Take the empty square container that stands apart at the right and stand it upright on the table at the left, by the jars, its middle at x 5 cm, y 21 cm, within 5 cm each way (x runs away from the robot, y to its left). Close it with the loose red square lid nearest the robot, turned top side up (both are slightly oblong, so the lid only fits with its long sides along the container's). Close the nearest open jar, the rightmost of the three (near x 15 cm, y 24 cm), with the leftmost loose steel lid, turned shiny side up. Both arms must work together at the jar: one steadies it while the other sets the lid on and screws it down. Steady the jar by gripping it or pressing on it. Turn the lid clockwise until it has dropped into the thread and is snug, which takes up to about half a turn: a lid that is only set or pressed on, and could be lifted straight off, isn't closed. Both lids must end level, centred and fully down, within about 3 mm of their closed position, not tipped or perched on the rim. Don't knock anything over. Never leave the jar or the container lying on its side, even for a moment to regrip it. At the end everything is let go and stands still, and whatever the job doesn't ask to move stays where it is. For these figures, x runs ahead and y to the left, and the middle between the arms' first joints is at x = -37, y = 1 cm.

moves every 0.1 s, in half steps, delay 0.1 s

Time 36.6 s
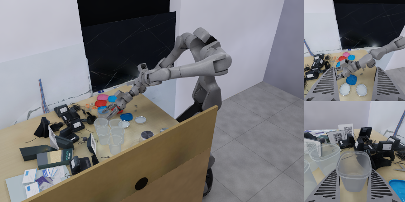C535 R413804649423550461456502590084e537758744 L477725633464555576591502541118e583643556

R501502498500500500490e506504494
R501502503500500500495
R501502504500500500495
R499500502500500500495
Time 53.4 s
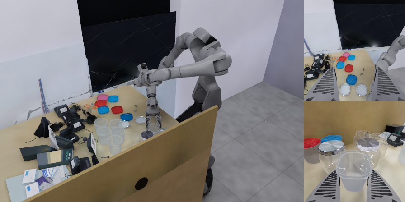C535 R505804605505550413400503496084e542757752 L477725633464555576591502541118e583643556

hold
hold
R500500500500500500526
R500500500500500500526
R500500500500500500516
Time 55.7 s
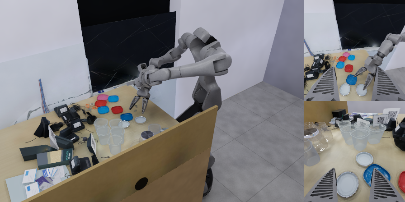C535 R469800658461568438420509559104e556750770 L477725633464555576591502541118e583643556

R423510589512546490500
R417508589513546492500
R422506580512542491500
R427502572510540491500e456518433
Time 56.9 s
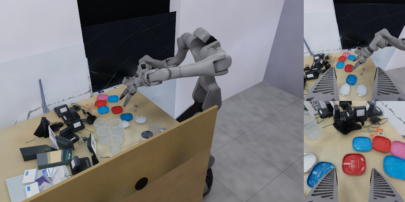C535 R440805692446582480467501594099e547760747 L477725633464555576591502541118e583643556

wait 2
R489508494
R479518488
R466530488e475484529
R460538488e471480534
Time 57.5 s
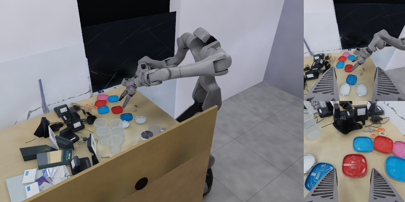C535 R438808690446582479467502594099e545759748 L477725633464555576591502541118e583643556

R457534501
R465530498
R474524495
R478520496e486492510
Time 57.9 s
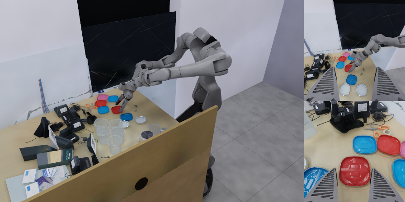C535 R432816688446582480467502594099e541757751 L477725633464555576591502541118e583643556

R484512496e489490513
R487504502
R494500500499500502495
R498500499500500500495
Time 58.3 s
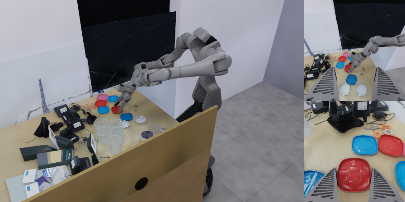C535 R429818687446581480467502594098e539755752 L477725633464555576591502541118e583643556

R500500500500500500492
R503500499500498500492
R503500499500498500492
R502500501500500500495
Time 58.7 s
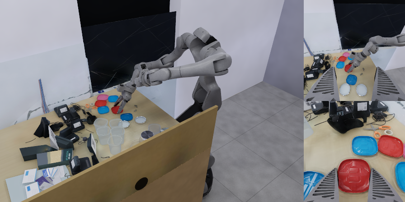C535 R429818687445581480467502594093e539755752 L477725633464555576591502541118e583643556

R502502501500500500495
R502502501500500500506
hold
hold
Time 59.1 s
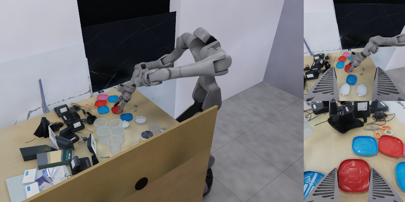C535 R429818687445581479467502594093e539755753 L477725633464555576591502541118e583643556

hold
R500486500
R500470500
R497448501
R494434500
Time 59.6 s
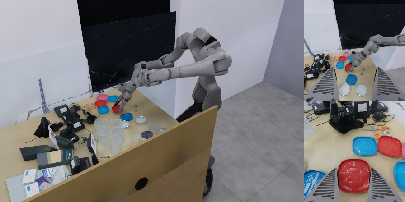C535 R430816687446582480467502594093e539755752 L477725633464555576591502541118e583643556

R492436497e471484509
R492444497e472478520
R490460505
R491474501
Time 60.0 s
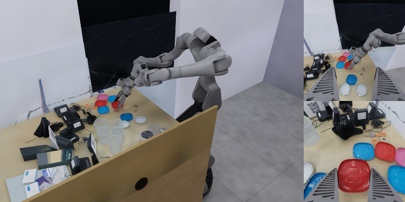C535 R430805687446582479467502594093e534753754 L477725633464555576591502541118e583643556

R494486500
R496490501e490488516
R496492501e490488516
R493492502
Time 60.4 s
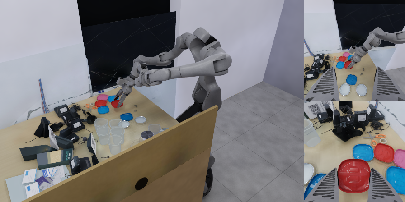C535 R430803687446582479467502594093e533752755 L477725633464555576591502541118e583643556

R496494499
R499496497
hold
hold
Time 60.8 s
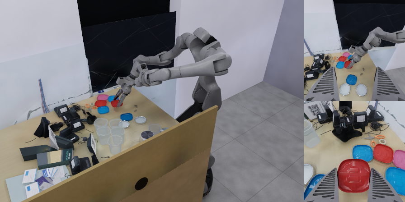C535 R429802688446581479467502594093e532751756 L477725633464555576591502541118e583643556

R505490493492500497500
R509482488484500492500
R518462479467500486500e501474545
R531452473456500480500e509470558
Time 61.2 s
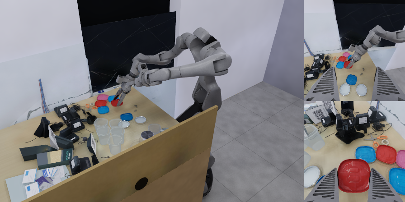C535 R430799685447581474467508594093e532750757 L477725633464555576591502541118e583643556

R532444477452502479500
R537446473449500477500
R541448470446500474500
R543450469446500472500
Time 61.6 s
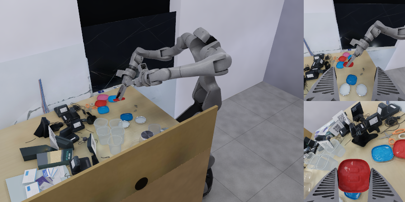C535 R436785678461571442471550581093e535746766 L477725633464555576591502541118e583643556

R541448468447500475500e525500518
R540444466446500474500e526500516
R535444472447500475500
R534442472447500477500
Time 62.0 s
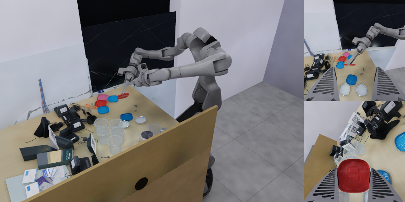C535 R444773670473549417482582554093e539747767 L477725633464555576591502541118e583643556

R538440467445500476500
R536438466444500473500e530520487
R536436466444500473500e530518487
R535444468446500474500
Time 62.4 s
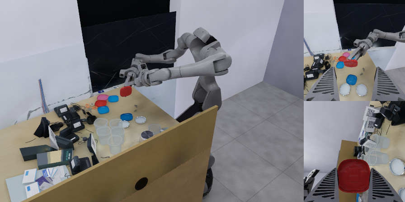C535 R452759663479516403497599517093e544752764 L477725633464555576591502541118e583643556

R536442466446500474500
R538438465446500474500
R535442468449500477500e539526463
R532446469451500478500e536522466
